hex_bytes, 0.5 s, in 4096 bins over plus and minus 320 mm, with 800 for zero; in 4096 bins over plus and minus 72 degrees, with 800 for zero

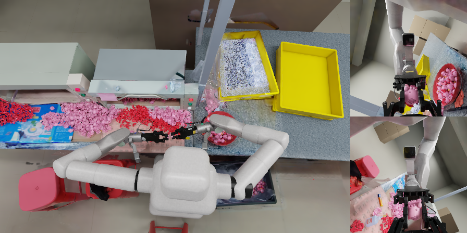R -2 1008 224, -97 0 -25, -10 -91 41, 25. L -48 1009 216, 99 -11 -1, 10 91 -40, 25. Camera 1277, 0 95 32, 100 -1 0

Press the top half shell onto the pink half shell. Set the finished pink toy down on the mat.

8028098228087F1807CBE800800800800800800CB7
